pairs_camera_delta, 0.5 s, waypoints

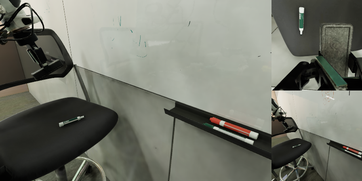R -396 -97 689, 27 82 50, -70 -19 69, 47. Camera 301, 0 -93 -37

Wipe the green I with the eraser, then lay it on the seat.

position x=-31 y=+81 z=-6 rotation rx=-8.2 ry=-3.9 rz=+10.4 grip=-40
